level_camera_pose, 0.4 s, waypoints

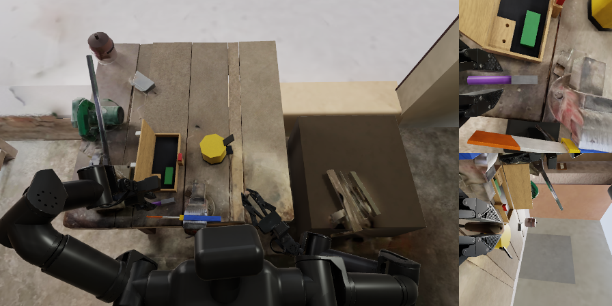R 59 1061 304, -60 2 80, 80 -5 60, 20. L -316 1165 301, 25 97 6, 20 0 -98, 29. Camera 1265, 0 91 41, 100 0 0
R515765326440502580580495560020 L421791325525597506520500402029

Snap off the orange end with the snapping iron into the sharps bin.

R514768326440502580580495560000 L421791325525597506520501402030
